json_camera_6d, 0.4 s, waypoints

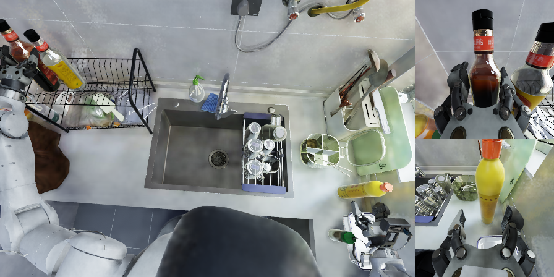R 570 233 754, 4 -86 51, 100 4 -1, 84. L -591 -282 673, 5 -97 24, 100 4 -1, 63. Camera 931, 0 -32 -95
{"right": {"position": [0.570, 0.233, 0.754], "rotation": [0.013, -0.512, -0.859, 0.999, 0.041, -0.009], "gripper": 0.084}, "left": {"position": [-0.591, -0.282, 0.673], "rotation": [-0.003, -0.239, -0.971, 0.999, 0.044, -0.014], "gripper": 0.063}}

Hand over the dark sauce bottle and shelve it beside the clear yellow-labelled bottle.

{"right": {"position": [0.570, 0.233, 0.754], "rotation": [0.012, -0.512, -0.859, 0.999, 0.041, -0.010], "gripper": 0.084}, "left": {"position": [-0.592, -0.276, 0.666], "rotation": [-0.007, -0.092, -0.996, 0.999, 0.046, -0.012], "gripper": 0.024}}
